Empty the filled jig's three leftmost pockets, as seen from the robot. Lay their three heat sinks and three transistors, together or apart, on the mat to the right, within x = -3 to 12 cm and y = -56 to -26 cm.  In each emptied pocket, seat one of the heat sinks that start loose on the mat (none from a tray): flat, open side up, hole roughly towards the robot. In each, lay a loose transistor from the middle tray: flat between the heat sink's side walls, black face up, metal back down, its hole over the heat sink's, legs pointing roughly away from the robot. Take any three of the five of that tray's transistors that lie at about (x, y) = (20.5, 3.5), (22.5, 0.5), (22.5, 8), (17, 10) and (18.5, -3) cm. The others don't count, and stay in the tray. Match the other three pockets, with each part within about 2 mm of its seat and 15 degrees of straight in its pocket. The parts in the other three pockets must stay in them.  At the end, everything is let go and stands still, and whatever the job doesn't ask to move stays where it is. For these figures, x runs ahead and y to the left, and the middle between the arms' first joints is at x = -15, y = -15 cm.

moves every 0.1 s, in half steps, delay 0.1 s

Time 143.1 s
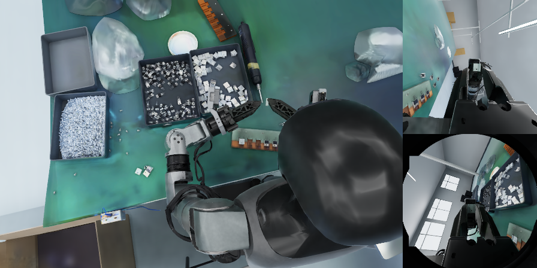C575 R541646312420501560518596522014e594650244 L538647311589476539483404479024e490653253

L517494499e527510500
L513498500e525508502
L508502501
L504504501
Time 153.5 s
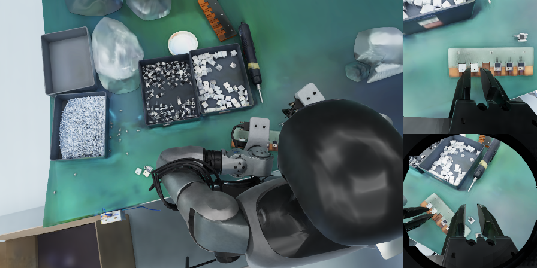C575 R559667315456571554578501562021e611638265 L537684295509586550599497487017e484641270

L437468501501460484509
L401462506500432475505
L388462510498418466500
L373470510496410467500
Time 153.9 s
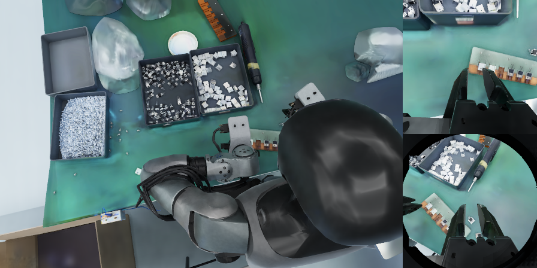C575 R559667315456571554578501562021e611638265 L519680295499587549596488523025e475638262

L370476507493408470500
L398484503494428479500e464470440
L422490500494446486500e487504435
L434492498496460492500
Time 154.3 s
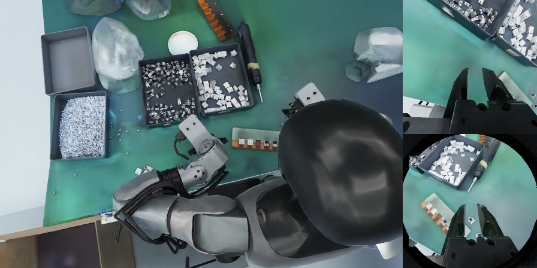C575 R559667315456571554578501562021e611638265 L500679294490591541573479565025e468634249

L422490500498462499500
L395488494497460510500
L373494476493456515500
L357500454490458524500
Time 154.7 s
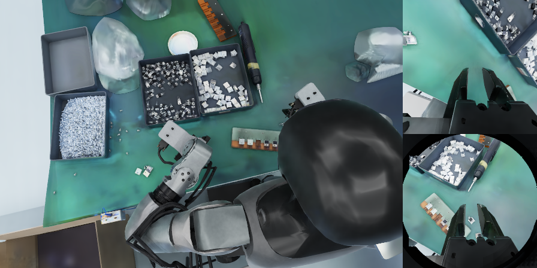C575 R559667315456571554578501562021e611638265 L485679290481593533555482582025e471640235

L355506441489464528500
L370512433490474530500
L388516435493480529500
L415520450496490526500
